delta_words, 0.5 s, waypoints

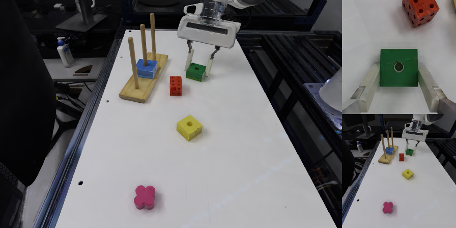R 106 398 603, -17 91 -39, -91 0 41, 59. Camera 416, 2 72 69, 100 -3 0

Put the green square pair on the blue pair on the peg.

R left 68 up 125 away 9 cw 34 close 40
